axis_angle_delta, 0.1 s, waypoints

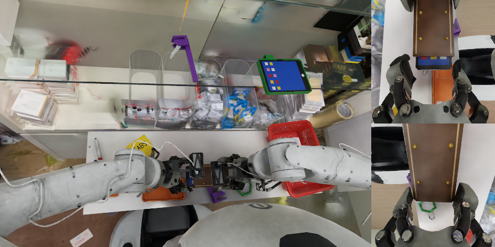R 229 -105 119, -2 34 -94, 100 -1 -2, 81. L 231 16 120, 1 -77 -64, -100 1 -3, 75. Camera 139 197 855, 34 -23 -91, -7 -97 22

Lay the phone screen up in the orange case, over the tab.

right position: 0.0 0.0 0.0; rotation: 0.93 0.20 0.31 0.9; gripper: 7.0
left position: 0.0 0.1 0.0; rotation: 0.06 0.98 0.20 0.7; gripper: 6.3
